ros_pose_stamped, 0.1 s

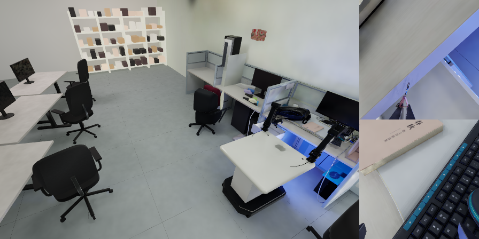R 489 -219 462, 46 65 -61, 81 -59 -1, 87. L 313 335 312, 83 -12 -54, -44 -74 -52, 6. Camera -1858 -800 1719, 38 74 -55, 89 -45 0
right_pose: {position: {x: 0.4894, y: -0.2193, z: 0.4623}, orientation: {x: -0.799, y: -0.405, z: -0.393, w: 0.206}}
right_gripper: {position: 0.0869}
left_pose: {position: {x: 0.3126, y: 0.3350, z: 0.3123}, orientation: {x: -0.809, y: 0.340, z: -0.464, w: 0.124}}
left_gripper: {position: 0.0058}

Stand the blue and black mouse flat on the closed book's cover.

right_pose: {position: {x: 0.5041, y: -0.2335, z: 0.4590}, orientation: {x: -0.816, y: -0.388, z: -0.383, w: 0.192}}
right_gripper: {position: 0.0878}
left_pose: {position: {x: 0.2947, y: 0.3515, z: 0.2934}, orientation: {x: -0.840, y: 0.297, z: -0.443, w: 0.101}}
left_gripper: {position: 0.0000}
